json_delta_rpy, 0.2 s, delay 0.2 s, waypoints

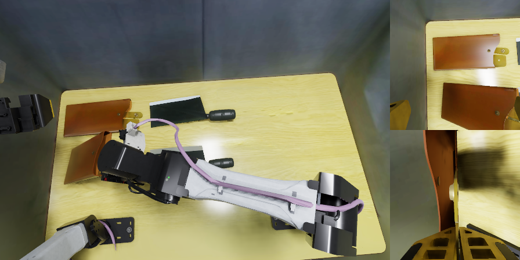R 169 228 165, 16 76 -63, -14 -62 -77, 2. L 277 359 299, 47 1 -89, 2 -100 0, 91. Camera 94 17 697, 28 -2 -96, -7 -100 0

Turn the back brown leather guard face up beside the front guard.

{"right": {"position": {"x": -2.9, "y": -8.0, "z": -33.1}, "rotation": {"roll": 0.8, "pitch": 0.1, "yaw": 0.3}, "grip": 0.03}, "left": {"position": {"x": -0.1, "y": -0.3, "z": 0.6}, "rotation": {"roll": -0.2, "pitch": -0.2, "yaw": -0.1}, "grip": 0.98}}
